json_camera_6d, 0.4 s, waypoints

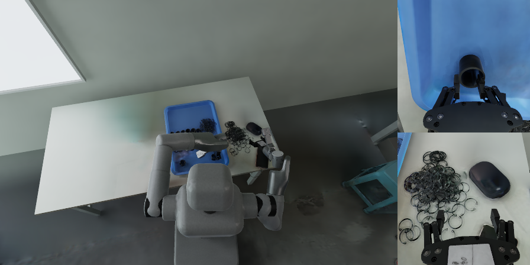R 375 47 1364, -21 -40 89, 97 -23 12, 70. L 117 157 1397, 1 47 88, -32 -83 45, 26. Camera 1336, -1 -48 -88
{"right": {"position": [0.375, 0.047, 1.364], "rotation": [-0.153, -0.887, -0.435, 0.966, -0.228, 0.124], "gripper": 0.070}, "left": {"position": [0.117, 0.157, 1.397], "rotation": [-0.946, 0.289, -0.148, -0.324, -0.832, 0.451], "gripper": 0.026}}

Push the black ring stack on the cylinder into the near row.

{"right": {"position": [0.375, 0.047, 1.364], "rotation": [-0.153, -0.887, -0.435, 0.966, -0.228, 0.124], "gripper": 0.070}, "left": {"position": [0.106, 0.168, 1.391], "rotation": [-1.000, 0.021, -0.003, -0.020, -0.878, 0.479], "gripper": 0.025}}
